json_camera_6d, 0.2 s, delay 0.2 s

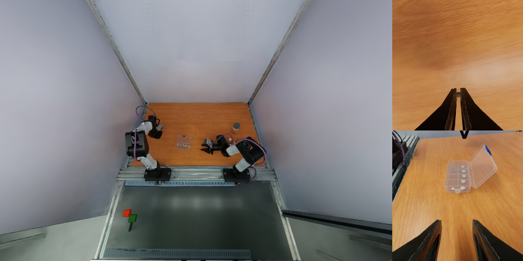R 53 142 967, -90 8 44, 17 -84 51, 36. L -337 61 1024, -2 44 90, 97 22 -9, 5. Camera 967, 0 -50 -86
{"right": {"position": [0.053, 0.142, 0.967], "rotation": [-0.409, -0.536, -0.738, 0.174, -0.840, 0.514], "gripper": 0.036}, "left": {"position": [-0.337, 0.061, 1.024], "rotation": [0.236, -0.869, 0.435, 0.972, 0.219, -0.089], "gripper": 0.005}}

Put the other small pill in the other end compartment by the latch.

{"right": {"position": [0.053, 0.143, 0.967], "rotation": [-0.410, -0.537, -0.738, 0.175, -0.840, 0.514], "gripper": 0.036}, "left": {"position": [-0.264, 0.079, 1.008], "rotation": [0.189, -0.885, 0.426, 0.982, 0.166, -0.091], "gripper": 0.001}}
